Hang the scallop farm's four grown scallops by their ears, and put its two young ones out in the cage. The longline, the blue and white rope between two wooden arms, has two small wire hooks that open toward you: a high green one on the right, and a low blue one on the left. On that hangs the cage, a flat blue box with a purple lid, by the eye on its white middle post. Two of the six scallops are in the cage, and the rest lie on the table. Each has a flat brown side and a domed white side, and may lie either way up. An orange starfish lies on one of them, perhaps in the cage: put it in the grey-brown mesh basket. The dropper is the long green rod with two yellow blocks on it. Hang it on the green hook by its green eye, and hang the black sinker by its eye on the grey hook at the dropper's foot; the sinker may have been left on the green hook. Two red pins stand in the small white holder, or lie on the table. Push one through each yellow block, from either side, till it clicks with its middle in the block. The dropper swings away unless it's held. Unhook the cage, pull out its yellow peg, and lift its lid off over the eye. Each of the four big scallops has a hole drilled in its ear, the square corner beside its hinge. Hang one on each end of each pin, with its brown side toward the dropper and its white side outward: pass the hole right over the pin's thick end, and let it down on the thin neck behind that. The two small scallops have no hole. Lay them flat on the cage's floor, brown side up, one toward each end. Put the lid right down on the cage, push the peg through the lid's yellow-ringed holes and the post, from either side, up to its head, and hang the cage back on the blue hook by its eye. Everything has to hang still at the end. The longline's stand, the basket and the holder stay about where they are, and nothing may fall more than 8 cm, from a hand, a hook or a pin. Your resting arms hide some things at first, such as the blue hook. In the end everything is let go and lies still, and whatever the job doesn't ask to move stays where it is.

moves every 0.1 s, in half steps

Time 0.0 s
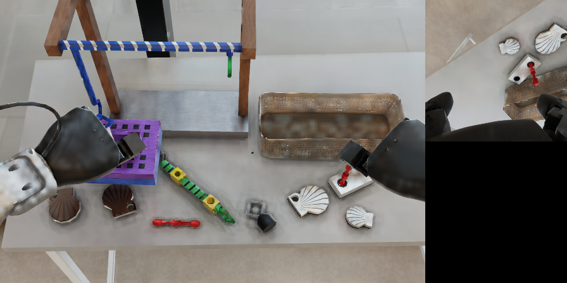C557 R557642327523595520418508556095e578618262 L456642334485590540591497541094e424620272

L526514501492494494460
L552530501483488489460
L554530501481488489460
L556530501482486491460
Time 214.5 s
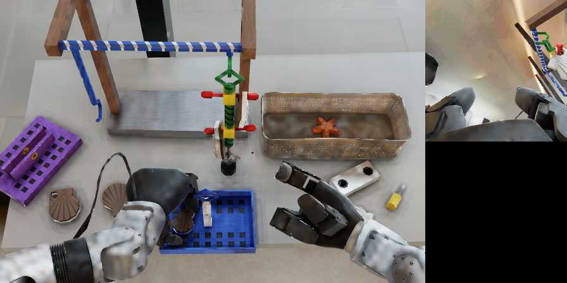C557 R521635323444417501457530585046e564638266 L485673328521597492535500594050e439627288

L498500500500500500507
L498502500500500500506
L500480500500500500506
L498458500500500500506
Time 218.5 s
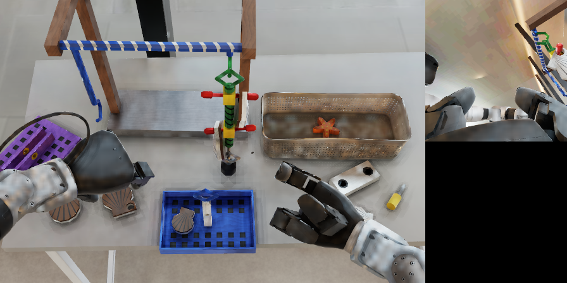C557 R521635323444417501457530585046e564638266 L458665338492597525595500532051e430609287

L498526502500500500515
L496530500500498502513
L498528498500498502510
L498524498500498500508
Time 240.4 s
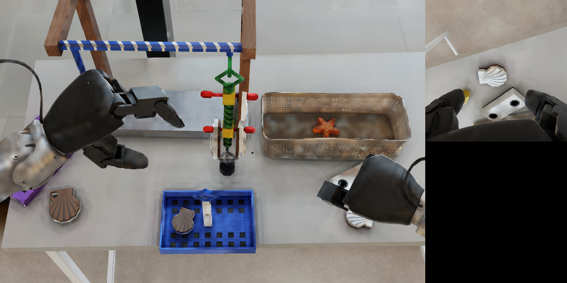C557 R552665329507597523405499531070e574613275 L482619330571569511564429530060e426602282

R510500502 L500500500500500500505
R508500502 L500500500500500500505
R508500502 L500500500500500500505
R508500502 L500500500500500500505
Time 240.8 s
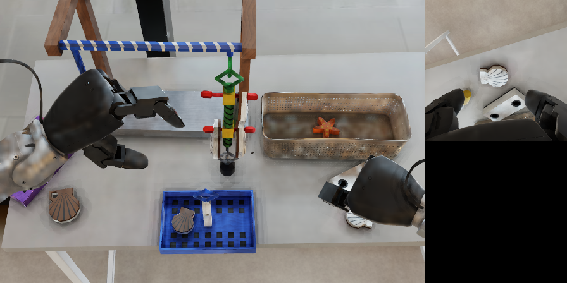C557 R553666329508597524405500532070e574613274 L482619330571569511564429530060e426602282

R506500502 L500500500500500500505
R504498504 L500500500500500500505
L500500500500500500505
L500500500500500500505
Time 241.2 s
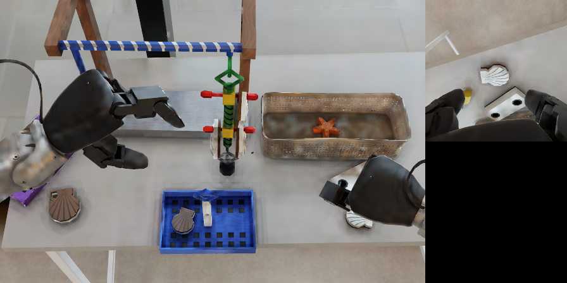C557 R553665329508597524405499532070e574613274 L482619330571569511564429530060e426602282

L500500500500500500505
L500500500500500500505
R500514500498500500484 L500500500500500500505
R500526498498500500484 L500500500500500500505
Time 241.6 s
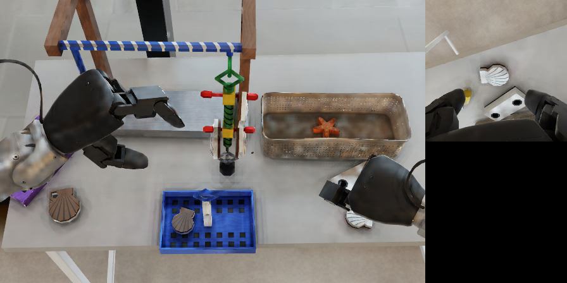C557 R553666329507597524405499532066e574614275 L482619330571569511564429530060e426602282

R502530498500500500488 L500500500500500500505
R502528498500500498494 L500500500500500500505
R502524500 L500500500500500500505
R500522498 L500500500500500500505
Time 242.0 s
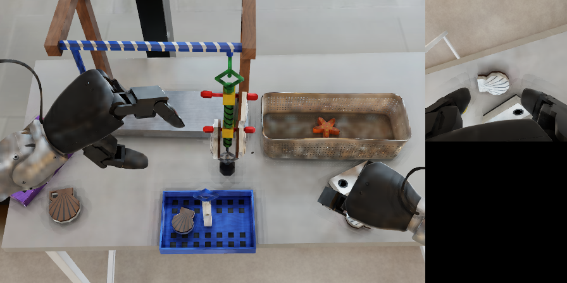C557 R553670329507597525405499532058e573616276 L482619330571569511564429530060e426602282

R502518498 L500500500500500500505
R502518498 L500500500500500500505
R502518498 L500500500500500500505
R502520496 L500500500500500500505
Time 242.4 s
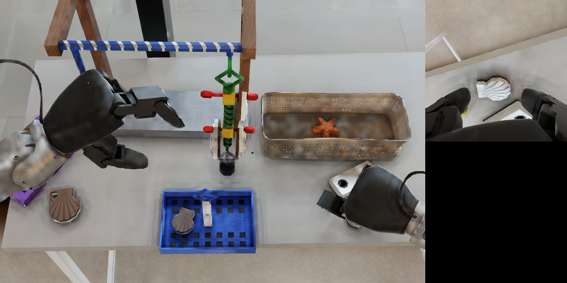C557 R553673330507597525405499532058e572618276 L482619330571569511564429530060e426602282

R500514496 L500500500500500500505
R500508496 L500500500500500500505
R500504498 L500500500500500500505
R498504496 L500500500500500500505
R500504496 L500500500500500500505
R498504496 L500500500500500500505
